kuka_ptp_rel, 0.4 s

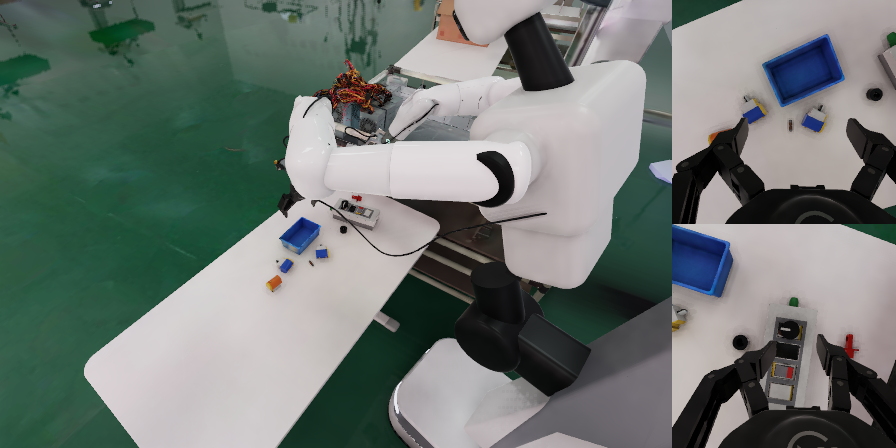R joints 86 -70 -74 71 -127 -59 112, 560 -68 157, 42 24 -88, 50 -87 0, 44. L joints -103 62 75 -70 111 80 -119, 537 210 224, 28 -6 -96, -20 -98 1, 97. Camera -136 689 997, 50 -49 -71, -69 -72 0

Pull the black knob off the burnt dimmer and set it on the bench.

R: PTP_REL {A1 -3.89, A2 -0.24, A3 -0.26, A4 -3.06, A5 -2.21, A6 6.78, A7 -2.20}
R: GRIP(43.1)
